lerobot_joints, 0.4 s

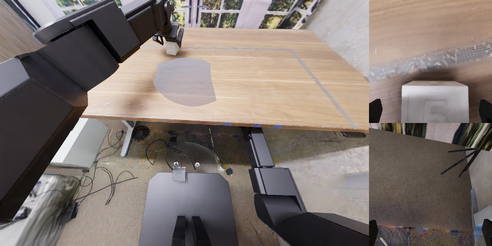R joints -5 10 1 -86 1 1 34, 607 -275 -200, 84 -9 -53, 1 -98 19, 99. L joints 80 -9 -71 38 69 12 -62, 836 104 40, 49 -12 -86, -25 -97 0, 91. Torso joints 120. Base. Camera 217 25 315, 50 1 -87, 2 -100 0
{"right_j1.pos": -5.5, "right_j2.pos": 9.7, "right_j3.pos": 0.9, "right_j4.pos": -86.2, "right_j5.pos": 1.0, "right_j6.pos": 0.5, "right_j7.pos": 34.1, "right_grip.pos": 99, "left_j1.pos": 79.7, "left_j2.pos": -9.0, "left_j3.pos": -70.9, "left_j4.pos": 37.8, "left_j5.pos": 69.3, "left_j6.pos": 12.3, "left_j7.pos": -62.0, "left_grip.pos": 91, "t1.pos": 120.0, "forward.pos": 0.0, "left.pos": 0.0, "turn_left.pos": 0.0}

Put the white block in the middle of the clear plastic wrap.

{"right_j1.pos": -5.5, "right_j2.pos": 9.7, "right_j3.pos": 0.9, "right_j4.pos": -86.2, "right_j5.pos": 1.0, "right_j6.pos": 0.5, "right_j7.pos": 34.1, "right_grip.pos": 99, "left_j1.pos": 79.3, "left_j2.pos": -8.7, "left_j3.pos": -70.9, "left_j4.pos": 37.4, "left_j5.pos": 69.3, "left_j6.pos": 12.1, "left_j7.pos": -61.9, "left_grip.pos": 91, "t1.pos": 120.0, "forward.pos": -0.1, "left.pos": 0.2, "turn_left.pos": 0.0}
